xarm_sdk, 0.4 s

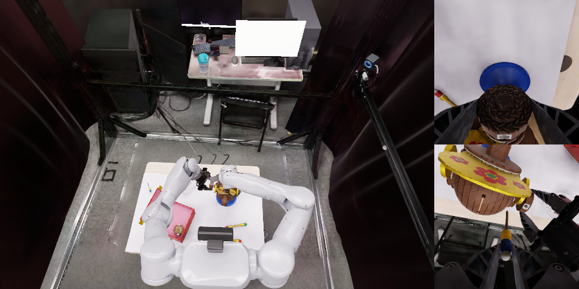R 461 -9 309, 41 18 -89, -26 96 8, 11. L 474 52 161, -8 -48 -87, 99 -16 0, 58. Camera -105 -16 1518, 54 3 -84, 4 -100 -1
right.set_servo_cartesian([460.6, -8.7, 309.1, 175.0, 26.2, -167.3])
right.set_gripper_position(124)
left.set_servo_cartesian([474.3, 51.8, 160.7, -179.9, 29.0, 81.1])
left.set_gripper_position(626)

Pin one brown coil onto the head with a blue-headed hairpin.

right.set_servo_cartesian([462.6, -2.8, 302.9, 178.1, 26.6, -162.9])
right.set_gripper_position(0)
left.set_servo_cartesian([474.3, 51.7, 160.7, -179.8, 29.0, 81.2])
left.set_gripper_position(177)
